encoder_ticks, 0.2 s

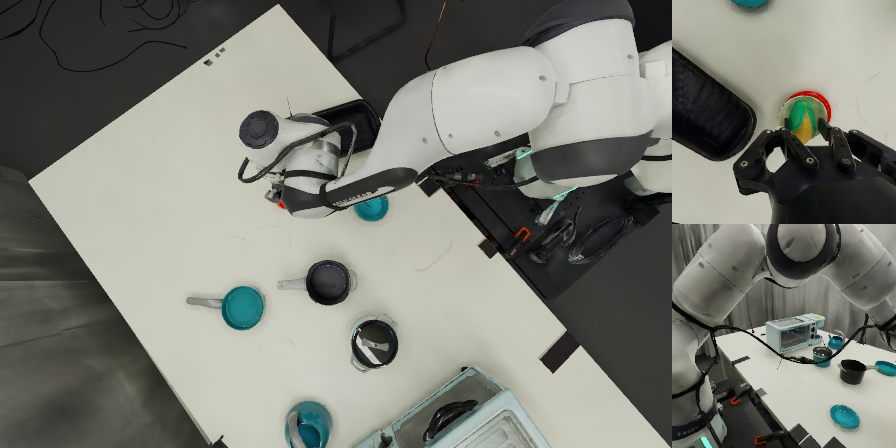R joints -25 44 -13 -89 14 133 26, 572 -408 45, 0 1 -100, 94 35 0, 53. Camera 608 -155 869, -9 -11 -99, -78 62 0
1768,2550,1897,1030,2203,3559,2344,53

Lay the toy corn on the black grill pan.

1768,2548,1897,1028,2203,3559,2343,49
